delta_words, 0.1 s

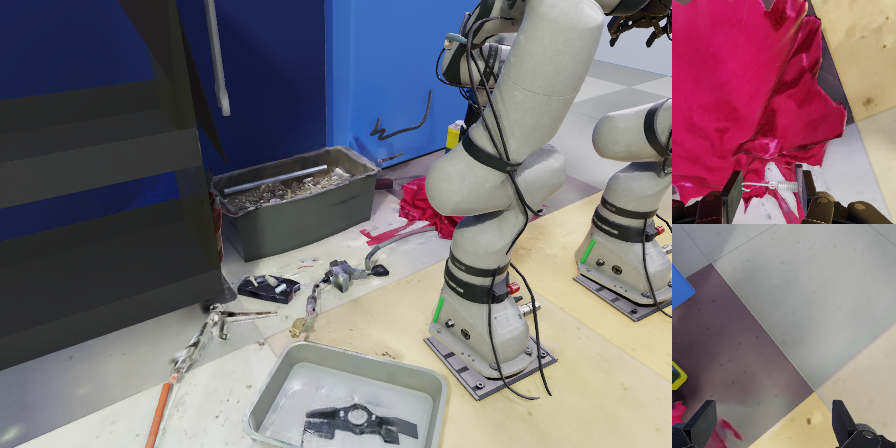R 778 269 1284, 5 88 47, 99 1 -11, 89. L 350 544 1119, -11 99 -2, 14 0 -99, 50. Camera 724, 0 54 84, 100 0 0

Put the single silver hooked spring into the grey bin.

R right 0 tipaway 0 L left 71 up 8 near 4 tipaway 0 close 40
